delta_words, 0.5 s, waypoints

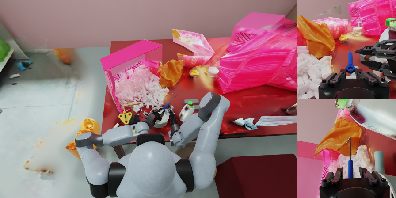R 169 1081 651, -11 25 96, 28 94 -21, 40. L 121 1092 644, 55 39 74, 78 9 -63, 22. Camera 1256, 0 83 56, 100 0 0

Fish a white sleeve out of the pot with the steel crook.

R left 4 down 11 away 47 cw 1 close 6 L right 0 close 22
